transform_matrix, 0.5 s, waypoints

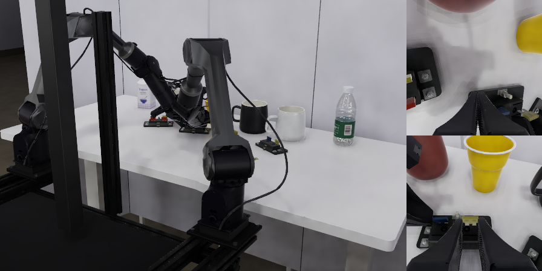R 426 54 39, 82 34 -47, 38 -92 0, 16. L 432 128 19, 34 -37 -86, 39 -78 49, 0. Camera -826 -796 500, 79 53 -32, 56 -83 0
right matrix: 0.432 0.380 0.818 0.426 0.177 -0.925 0.337 0.054 0.884 -0.001 -0.467 0.039; gripper: 0.016
left matrix: 0.858 0.386 0.339 0.432 0.499 -0.782 -0.373 0.128 0.121 0.489 -0.864 0.019; gripper: 0.000

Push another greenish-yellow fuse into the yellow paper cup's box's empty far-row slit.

right matrix: 0.405 0.359 0.841 0.437 0.147 -0.933 0.328 0.051 0.902 -0.009 -0.431 0.043; gripper: 0.000
